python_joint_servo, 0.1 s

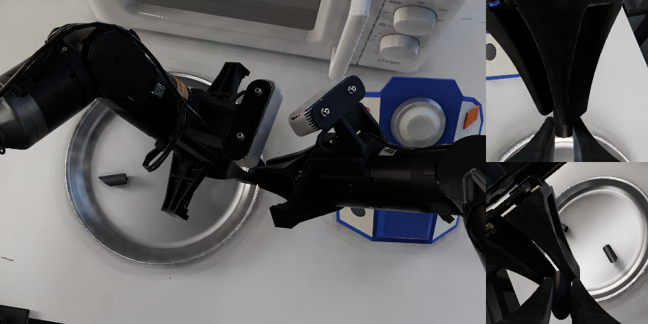R joints 19 85 -50 61 54 -56, 234 -36 191, 3 76 -65, 67 -49 -55, 13. L joints -27 98 -70 -42 61 88, 236 -9 178, -15 -61 -78, -98 20 3, 12. Camera 83 -32 893, 22 4 -98, 18 -98 0
right.servo_j([0.336, 1.489, -0.874, 1.056, 0.947, -0.986])
right.gripper.move(0.013)
left.servo_j([-0.473, 1.718, -1.225, -0.740, 1.065, 1.533])
left.gripper.move(0.012)

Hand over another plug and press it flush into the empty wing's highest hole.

right.gripper.move(0.008)
left.gripper.move(0.008)
